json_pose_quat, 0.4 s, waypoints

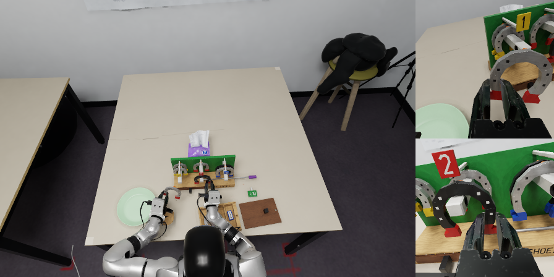R 385 -25 112, 100 0 -3, 0 -99 -14, 13. L 334 175 132, 96 -23 -19, -26 -96 -12, 12. Camera -88 2 1150, 57 -3 -82, -7 -100 -1
{"right": {"position": [0.385, -0.025, 0.112], "rotation": [0.049, -0.714, 0.048, -0.696], "gripper": 0.013}, "left": {"position": [0.334, 0.175, 0.132], "rotation": [0.036, 0.757, -0.139, 0.637], "gripper": 0.012}}

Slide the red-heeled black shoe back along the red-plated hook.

{"right": {"position": [0.336, -0.022, 0.116], "rotation": [0.045, -0.712, 0.044, -0.700], "gripper": 0.000}, "left": {"position": [0.320, 0.178, 0.125], "rotation": [0.041, 0.819, -0.356, 0.448], "gripper": 0.000}}
